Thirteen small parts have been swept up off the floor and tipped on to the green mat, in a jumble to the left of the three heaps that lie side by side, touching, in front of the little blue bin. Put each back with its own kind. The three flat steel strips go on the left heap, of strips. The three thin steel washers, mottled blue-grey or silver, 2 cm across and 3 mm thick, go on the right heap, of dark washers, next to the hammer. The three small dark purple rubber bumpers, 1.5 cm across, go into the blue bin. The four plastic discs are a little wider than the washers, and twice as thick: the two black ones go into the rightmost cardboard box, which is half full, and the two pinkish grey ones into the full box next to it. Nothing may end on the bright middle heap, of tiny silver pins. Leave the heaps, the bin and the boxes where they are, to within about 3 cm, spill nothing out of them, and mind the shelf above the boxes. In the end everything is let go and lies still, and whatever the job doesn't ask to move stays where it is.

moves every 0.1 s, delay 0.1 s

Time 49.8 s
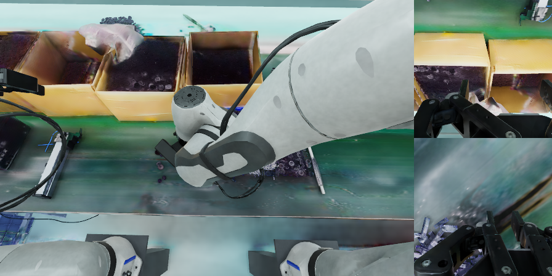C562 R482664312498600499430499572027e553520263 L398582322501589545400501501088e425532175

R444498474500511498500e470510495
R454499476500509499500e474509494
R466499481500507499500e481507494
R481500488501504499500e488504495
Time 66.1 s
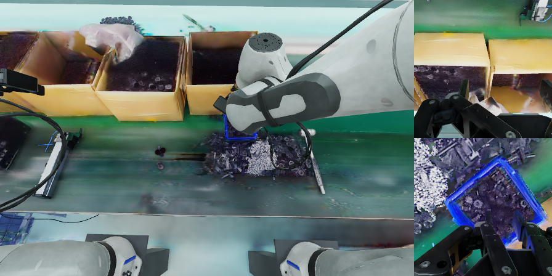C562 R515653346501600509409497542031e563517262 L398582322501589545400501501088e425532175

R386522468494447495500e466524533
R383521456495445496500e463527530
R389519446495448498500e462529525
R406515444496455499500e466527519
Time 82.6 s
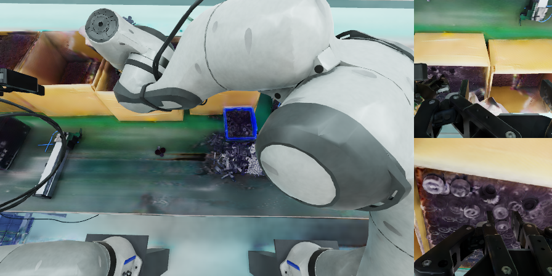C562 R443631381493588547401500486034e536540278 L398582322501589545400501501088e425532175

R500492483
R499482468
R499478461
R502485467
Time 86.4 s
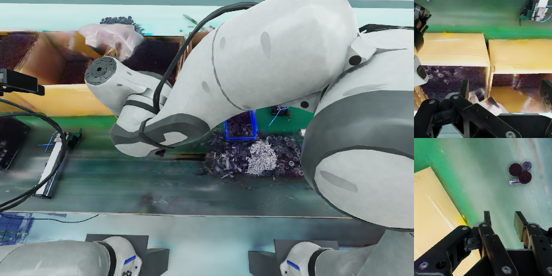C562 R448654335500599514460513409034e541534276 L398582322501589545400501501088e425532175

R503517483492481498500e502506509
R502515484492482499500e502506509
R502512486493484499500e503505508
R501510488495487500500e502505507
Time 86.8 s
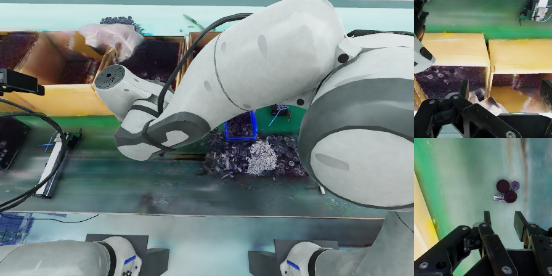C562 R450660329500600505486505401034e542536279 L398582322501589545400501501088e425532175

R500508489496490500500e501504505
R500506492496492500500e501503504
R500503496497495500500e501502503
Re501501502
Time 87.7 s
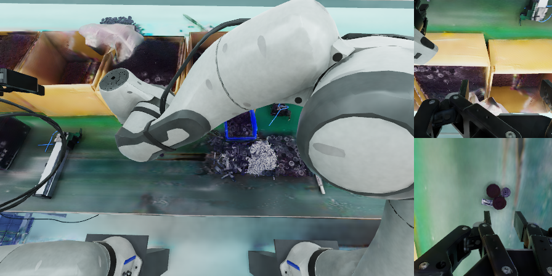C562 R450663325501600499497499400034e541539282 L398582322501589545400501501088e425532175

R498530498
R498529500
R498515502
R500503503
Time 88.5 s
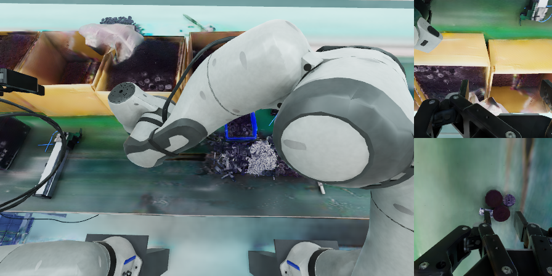C562 R449674325500600499498499400032e539543284 L398582322501589545400501501088e425532175

R500500501501500500469
R500500501501500500478
R500500501501500500480
R500500501501500500480
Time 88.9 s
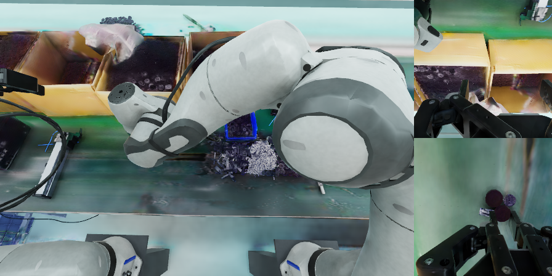C562 R449674325500600499498499400021e539543284 L398582322501589545400501501088e425532175

R500500500500500500480
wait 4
R500478500
R500456500
R502462499
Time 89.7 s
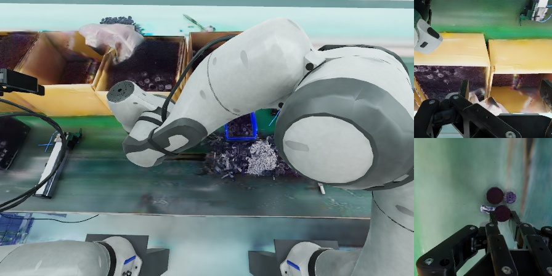C562 R449666326500600500497500400021e540541283 L398582322501589545400501501088e425532175

R502488497
R500510498
R499505502
R499497502
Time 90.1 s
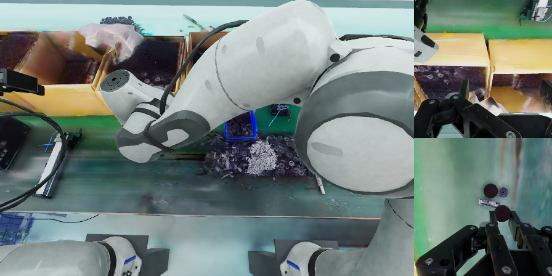C562 R449663325500600499497499400021e542538281 L398582322501589545400501501088e425532175

hold
hold
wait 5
R507492507503508503490
R514484515505515506490
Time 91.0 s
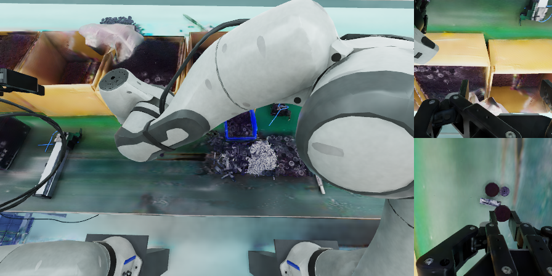C562 R449662326499600500493500400021e544536280 L398582322501589545400501501088e425532175

R522478517506516507490
R520480514505516506490
R517482514505517506490
R517482515506517507490
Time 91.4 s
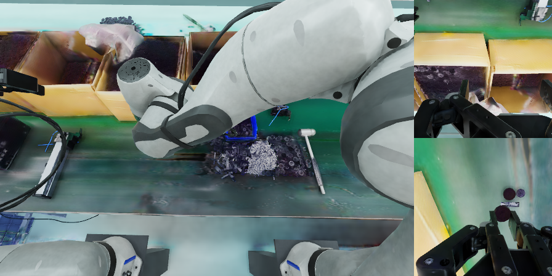C562 R457654334491599510468507406021e549528275 L398582322501589545400501501088e425532175

R519480515506516507490
R519480514506516507490
R518481515506517507490
R519481516506516507490
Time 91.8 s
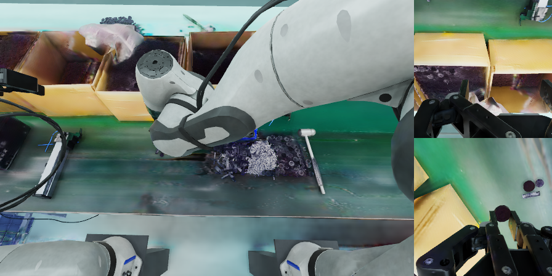C562 R464645342485596522445510417021e554522268 L398582322501589545400501501088e425532175

R519481516506516506490
R518480516506516506490
R517481515506516506490
R518481515506517507490
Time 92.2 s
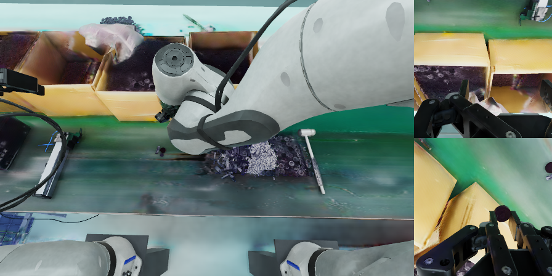C562 R473637350482592535423509436021e557518262 L398582322501589545400501501088e425532175

R519481516507517507490
R519480516507516506490
R519481516506516506490
R518480517506516507490
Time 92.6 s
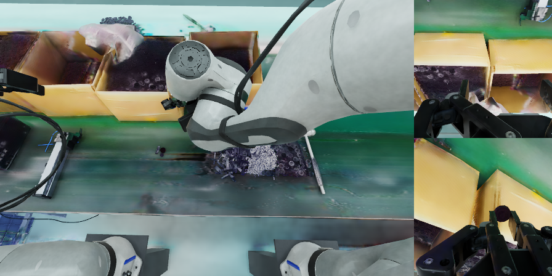C562 R480628357484587547410506458021e560515257 L398582322501589545400501501088e425532175

R519481517507516507490
R520483517507515506490
R522488519505512505490
R522492521503509504490
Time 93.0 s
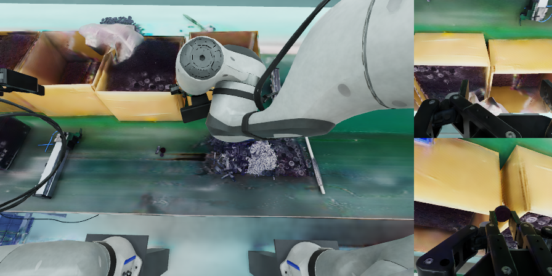C562 R488623364487581557403502475021e562514256 L398582322501589545400501501088e425532175

R523498522502505502490
R522500523502502501490
R522504522
R522505522
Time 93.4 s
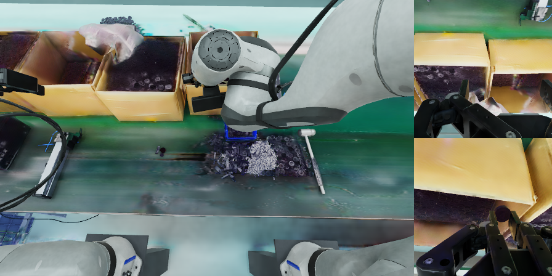C562 R498623373489580559402500480021e563515258 L398582322501589545400501501088e425532175

R522506523
R520506523
R517508525
R514510526
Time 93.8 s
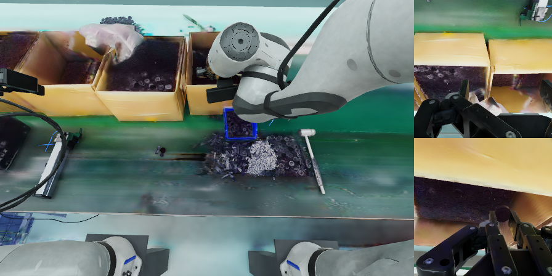C562 R507626383489580559402500480021e563518265 L398582322501589545400501501088e425532175

R507515527501500501490
R501517527502500501490
R498520526
R498519527
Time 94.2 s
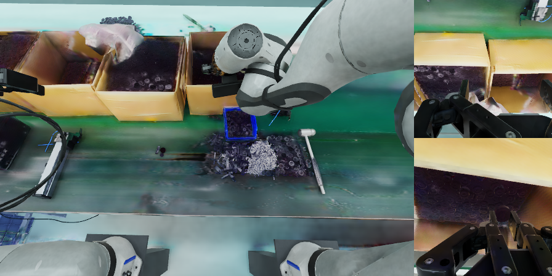C562 R508633394488579560402500480021e562524274 L398582322501589545400501501088e425532175

R499521524498500500490
R499524521495500500490
R499527512489500498490
R498527506484500497490
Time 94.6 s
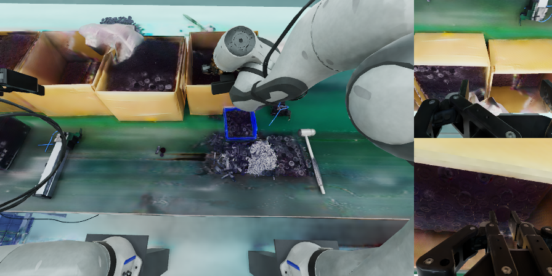C562 R509644401489583554402500480020e562531284 L398582322501589545400501501088e425532175

R498523497481500496490
R499520494481500497490
R499511495489500498514
R498501499497500500510
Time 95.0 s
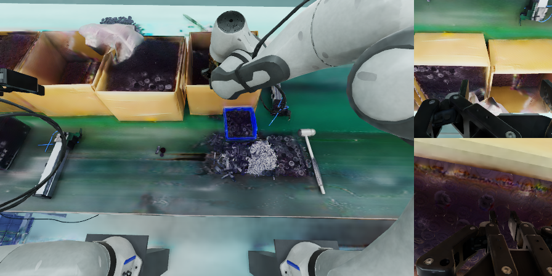C562 R508652400494594533402500481024e566536290 L398582322501589545400501501088e425532175

R499497500500500501510
R500499498
R500490503508500502500
R500482507516500503500
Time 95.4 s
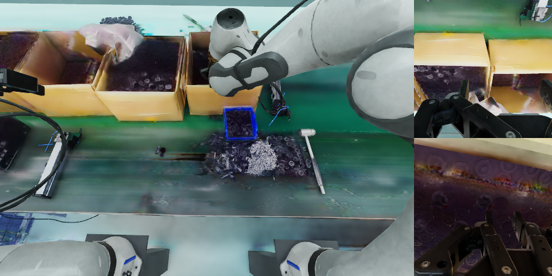C562 R508651401492593536402499480030e565536289 L398582322501589545400501501088e425532175

R501474501519500503516
R501471495518500503516
R501462481513501502514
R502460465508501502500
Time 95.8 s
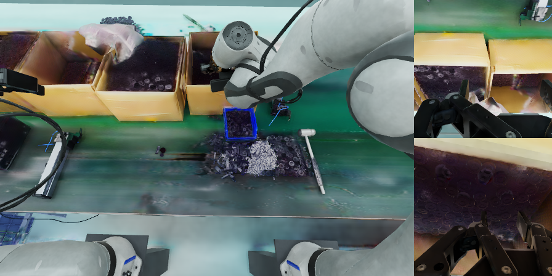C562 R508639400488580558402500480047e562528280 L398582322501589545400501501088e425532175

R503461455502501500500
R504464453499500500500
R504476459496500499500
R503481465496500499500
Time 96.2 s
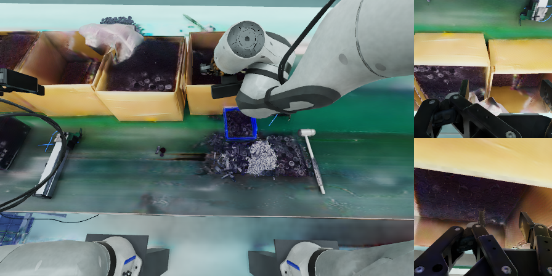C562 R508624382488580559402500480047e565517263 L398582322501589545400501501088e425532175

R502486470497501499500
R501487470497500500500
R502491481
R503493483
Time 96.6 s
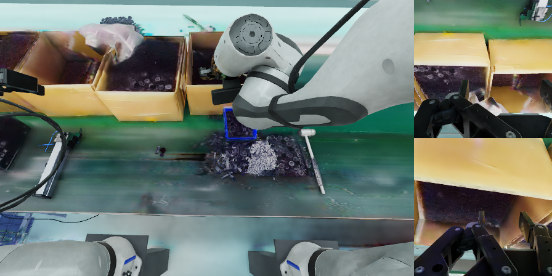C562 R508619371489582556402500480047e568512252 L398582322501589545400501501088e425532175

R502493484499501500500
R501491480498501500500
R501493487
R501497491
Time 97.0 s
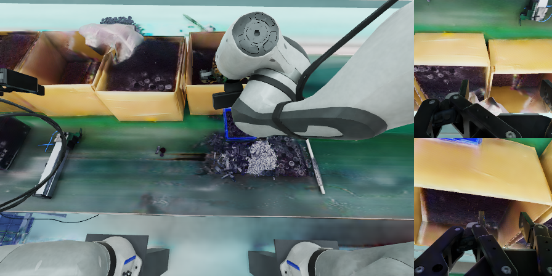C562 R509616365489583554402500481047e570510246 L398582322501589545400501501088e425532175

R502498491
R501496489499500500500
R500495490
R500497492
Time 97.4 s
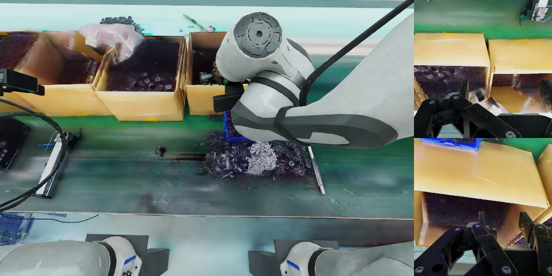C562 R509615362489584553402500481047e571510243 L398582322501589545400501501088e425532175

R501497492
R502497491499500500500
R501497492
R500498495
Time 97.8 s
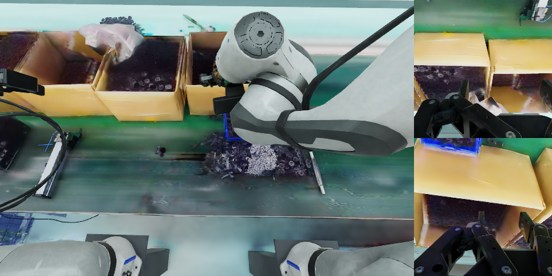C562 R509614360489584553402500480047e572509241 L398582322501589545400501501088e425532175

R500499498
hold
hold
R501499494
R501498489498500500500
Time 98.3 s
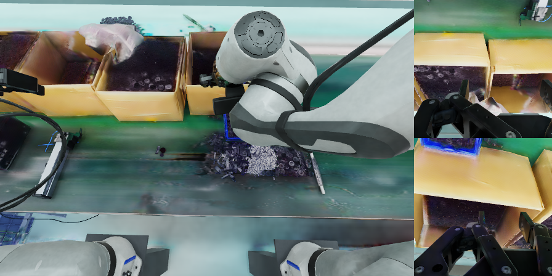C562 R509614359489584553402500480047e572509240 L398582322501589545400501501088e425532175

R501498488
R500497491
R501499493
R501500492499500500500
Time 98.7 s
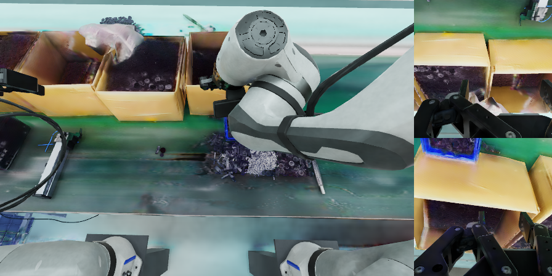C562 R509614355489585551402500480047e573509237 L398582322501589545400501501088e425532175

R500499491
R500498493
R501499496
hold
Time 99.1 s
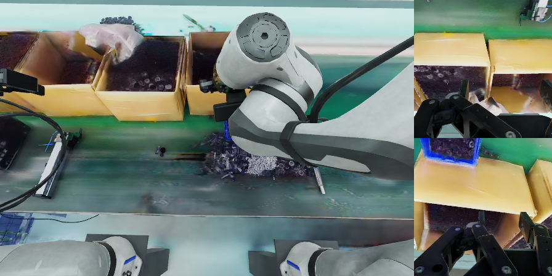C562 R509613353489586551402500480047e574508235 L398582322501589545400501501088e425532175

hold
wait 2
R497502501499499498500e498500503
R489509501498494495500e493501511
R476518502496489491500e485503524
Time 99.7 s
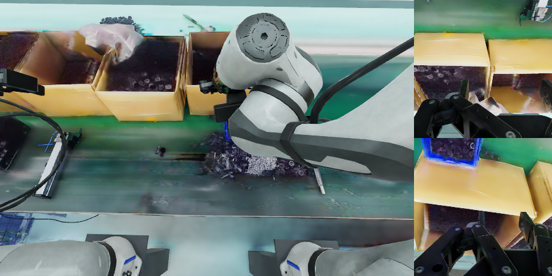C562 R508614352491586549403503476047e572509238 L398582322501589545400501501088e425532175

R464529502494484488500e478507535
R456536500492479486500e473511542
R448542495490475486500e470516547
R444547489489473486500e469521549
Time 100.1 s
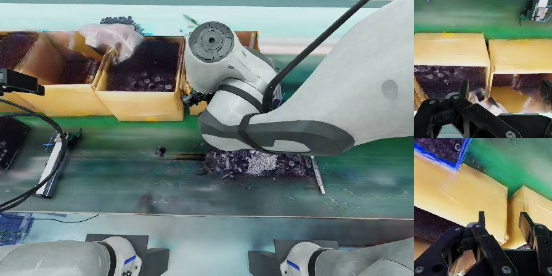C562 R491629350495593537417517447047e563514252 L398582322501589545400501501088e425532175

R441549483487472487500e469527549
R443549478487472489500e470531547
R445546473486473492500e473534543
R450542471486475494500e476535538
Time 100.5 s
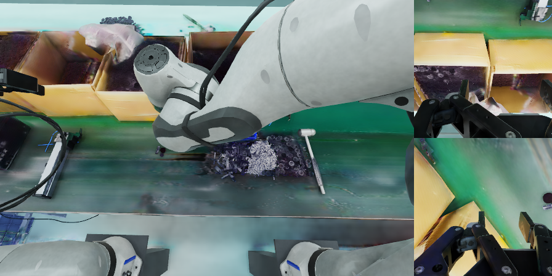C562 R467650340499598518450515415047e551525270 L398582322501589545400501501088e425532175

R457536472487478496500e480534532
R466529476489482498500e484530525
R475520481492487499500e489522517
R486511490495492500500e494514510
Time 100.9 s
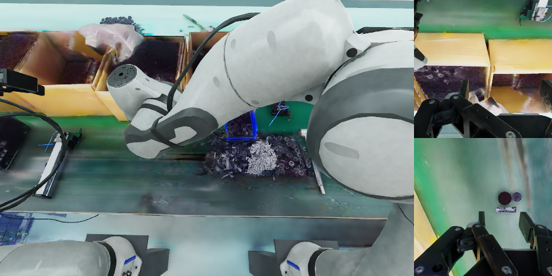C562 R451664328500600501477501403047e543536280 L398582322501589545400501501088e425532175

R495503498498497500500e498505504
hold
hold
hold
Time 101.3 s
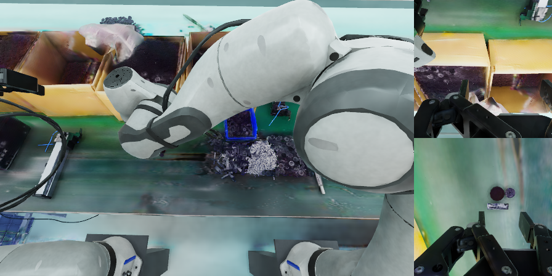C562 R451664328500600500478500402047e542540283 L398582322501589545400501501088e425532175

hold
R499515500500498500500
R498529500500497500500
R497529501
R497516503
R499504503
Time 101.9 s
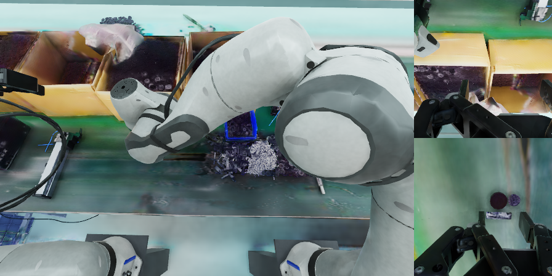C562 R450673328500600499481499402047e540543285 L398582322501589545400501501088e425532175

R500505501
R500507500
R499504501
R499503501
